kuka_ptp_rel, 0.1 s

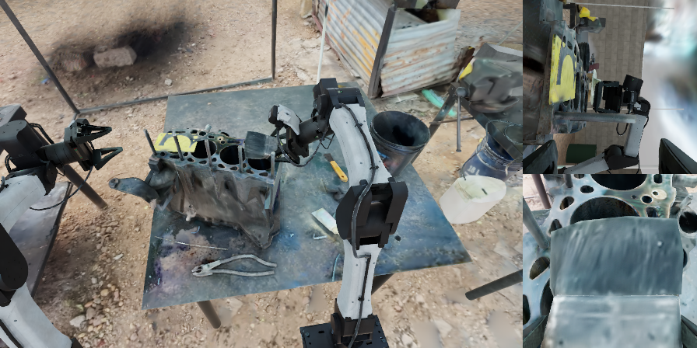R joints -2 117 127 -83 -52 -74, 426 -193 277, 20 77 -60, 98 -20 7, 75. L joints 10 113 89 21 84 -90, 485 228 303, 28 -96 0, 6 1 100, 64. Camera -90 -86 799, 63 -9 -77, -14 -99 0

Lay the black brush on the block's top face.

R: PTP_REL {A1 0.07, A2 -0.40, A3 -0.66, A4 0.74, A5 0.12, A6 0.42}
R: GRIP(88.3)
L: PTP_REL {A1 0.00, A2 -0.17, A3 -0.28, A4 1.05, A5 -0.14, A6 -0.81}
L: GRIP(65.2)
